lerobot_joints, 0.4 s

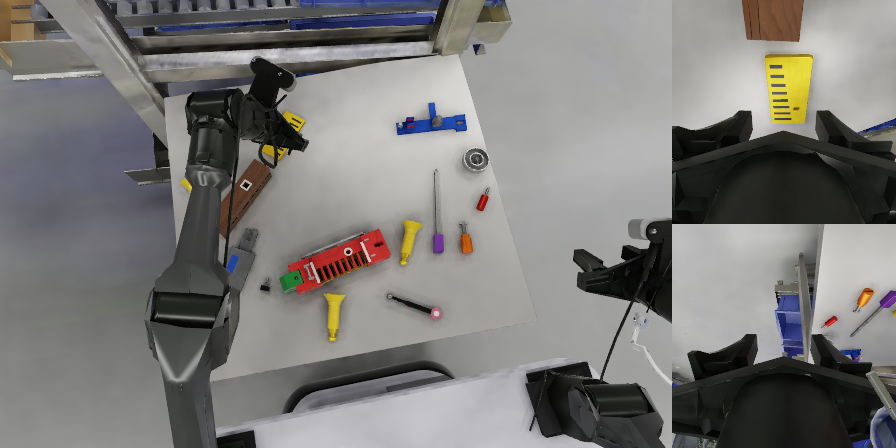R joints -11 47 -43 2 57 -3, 208 -325 147, 55 -6 -83, 10 99 0, 58. L joints -14 140 -137 -13 68 29, 549 108 52, 33 -30 -89, 66 75 -1, 59. Camera 161 84 750, 27 -6 -96, -19 -98 1
{"right_j1.pos": -10.7, "right_j2.pos": 47.5, "right_j3.pos": -43.1, "right_j4.pos": 2.2, "right_j5.pos": 57.1, "right_j6.pos": -3.5, "right_grip.pos": 69, "left_j1.pos": -14.5, "left_j2.pos": 140.5, "left_j3.pos": -136.6, "left_j4.pos": -13.2, "left_j5.pos": 67.9, "left_j6.pos": 29.3, "left_grip.pos": 69}

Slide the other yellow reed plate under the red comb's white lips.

{"right_j1.pos": -10.7, "right_j2.pos": 47.5, "right_j3.pos": -43.1, "right_j4.pos": 2.2, "right_j5.pos": 57.1, "right_j6.pos": -3.5, "right_grip.pos": 68, "left_j1.pos": -14.3, "left_j2.pos": 138.9, "left_j3.pos": -134.3, "left_j4.pos": -14.3, "left_j5.pos": 63.6, "left_j6.pos": 29.4, "left_grip.pos": 69}
